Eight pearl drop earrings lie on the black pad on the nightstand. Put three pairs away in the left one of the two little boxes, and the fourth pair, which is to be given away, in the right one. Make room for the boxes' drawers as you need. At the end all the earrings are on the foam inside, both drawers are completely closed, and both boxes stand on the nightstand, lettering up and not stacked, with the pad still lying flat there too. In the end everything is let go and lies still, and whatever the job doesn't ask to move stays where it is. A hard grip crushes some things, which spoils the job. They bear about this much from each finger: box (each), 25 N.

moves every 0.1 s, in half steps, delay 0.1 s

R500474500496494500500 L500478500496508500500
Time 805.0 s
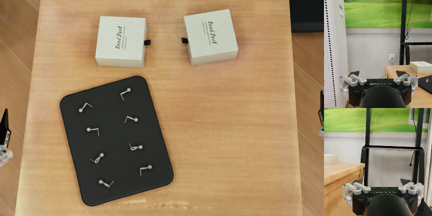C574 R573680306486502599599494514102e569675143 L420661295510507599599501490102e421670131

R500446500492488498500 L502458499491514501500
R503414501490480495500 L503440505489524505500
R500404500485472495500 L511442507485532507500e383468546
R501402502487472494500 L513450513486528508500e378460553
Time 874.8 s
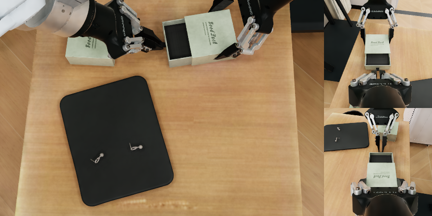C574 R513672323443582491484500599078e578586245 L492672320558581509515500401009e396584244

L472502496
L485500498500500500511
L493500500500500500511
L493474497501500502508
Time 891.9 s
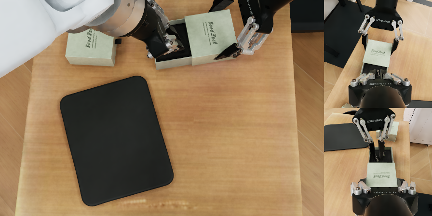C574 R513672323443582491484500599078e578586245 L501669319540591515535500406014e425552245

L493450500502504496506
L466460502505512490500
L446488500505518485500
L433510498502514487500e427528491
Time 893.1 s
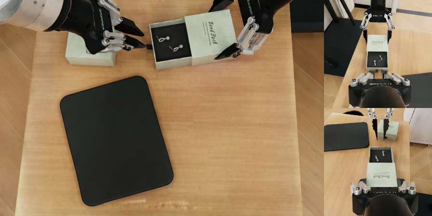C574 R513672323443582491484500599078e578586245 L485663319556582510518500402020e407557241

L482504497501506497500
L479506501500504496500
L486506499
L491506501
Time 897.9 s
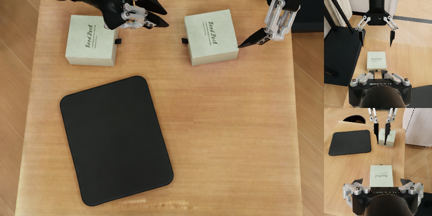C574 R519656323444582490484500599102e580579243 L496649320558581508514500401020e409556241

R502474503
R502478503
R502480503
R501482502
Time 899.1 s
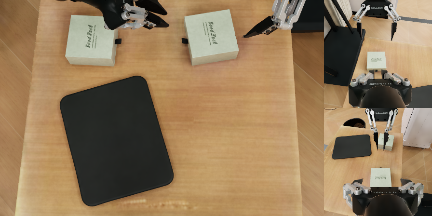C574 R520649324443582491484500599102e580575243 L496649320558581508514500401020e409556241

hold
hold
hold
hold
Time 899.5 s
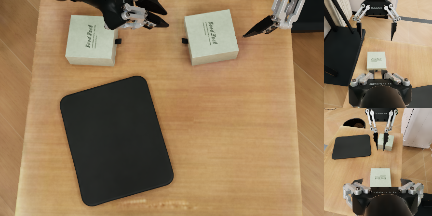C574 R520649324443582491484500599102e580575243 L496649320558581508514500401020e409556241

hold
hold
hold
hold
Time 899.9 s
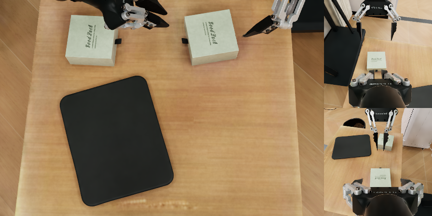C574 R520649324443582491484500599102e580575243 L496649320558581508514500401020e409556241

hold
hold
hold
hold
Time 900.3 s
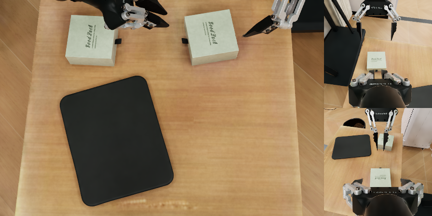C574 R520649324443582491484500599102e580575243 L496649320558581508514500401020e409556241

done
